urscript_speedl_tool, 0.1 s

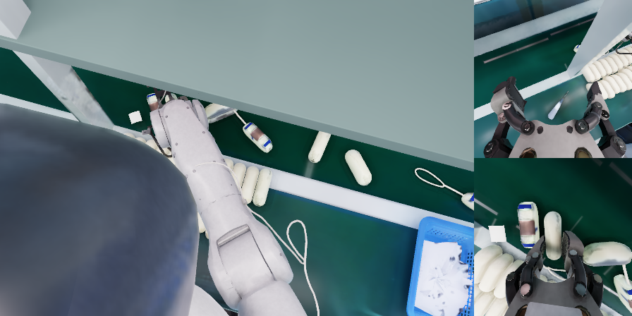R -157 929 415, -19 84 50, 94 1 34, 30. L -470 730 355, 51 57 65, 79 -1 -61, 121. Camera 961, 0 96 29, 100 0 0

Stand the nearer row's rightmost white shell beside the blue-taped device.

speedl(in_tool([0.000, 0.000, 0.000, 0.00, 0.00, 0.00]), a=5) # right
rq_move(158) # right
speedl(in_tool([0.000, 0.000, 0.000, 0.00, 0.00, 0.00]), a=5) # left
rq_move(0) # left
